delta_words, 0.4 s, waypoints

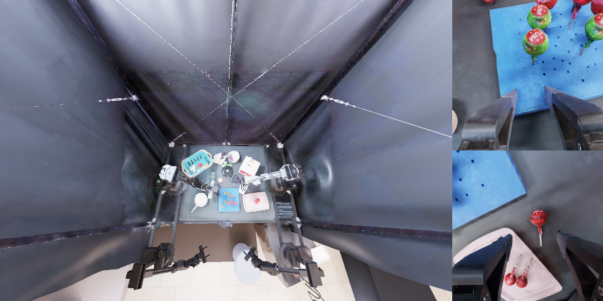R 185 1167 210, -1 100 -3, 43 3 90, 49. L -17 1214 182, 80 58 -13, -16 0 -99, 31. Camera 1246, 3 90 44, 100 -3 0

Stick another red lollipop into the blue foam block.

R left 3 down 6 away 1 tipaway 2 ccw 1 tipright 2 open 1 L left 1 down 3 tipleft 1 close 1
